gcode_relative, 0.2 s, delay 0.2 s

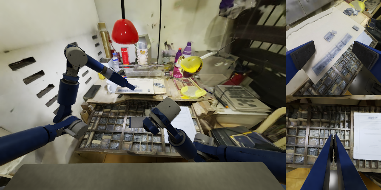R 433 -23 35, 60 -1 -80, 0 -100 0, 1. L 596 88 165, 37 -54 -76, -76 -65 9, 85. Base. Head 0 42. Camera 113 -2 513, 75 0 -66, -1 -100 -1

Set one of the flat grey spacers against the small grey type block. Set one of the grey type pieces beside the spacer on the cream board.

T1 G91 G1 X3.9 Y0.4 Z10.6 A0.3 B-0.2 C0.4 S0.0
T2 G91 G1 X-5.6 Y7.3 Z-1.6 A0.5 B0.8 C2.6 S86.0
